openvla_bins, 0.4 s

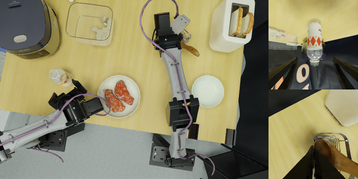R 175 -255 947, 37 -40 84, 77 64 -3, 2. L -290 -6 884, -46 -57 67, -80 59 -5, 89. Camera 1052, 0 -10 -100

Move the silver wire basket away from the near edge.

131 124 134 128 129 134 0 128 128 128 128 128 128 255
